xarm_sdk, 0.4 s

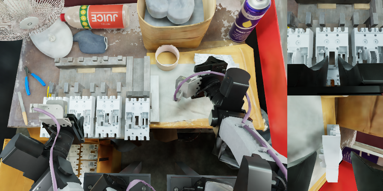R 397 -166 59, 79 29 -54, 57 -2 82, 72. L 214 253 117, 84 -2 -55, 0 -100 3, 20. Camera 144 8 706, 23 7 -97, 1 -100 -7
right.set_servo_cartesian([396.5, -165.9, 59.4, 123.3, -10.5, 103.2])
right.set_gripper_position(700)
left.set_servo_cartesian([214.4, 252.7, 116.8, 176.7, -56.7, 2.8])
left.set_gripper_position(193)

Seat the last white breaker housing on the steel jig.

right.set_servo_cartesian([402.3, -165.5, 52.3, 123.2, -10.2, 103.2])
right.set_gripper_position(608)
left.set_servo_cartesian([214.4, 252.8, 116.8, 176.7, -56.7, 2.8])
left.set_gripper_position(0)
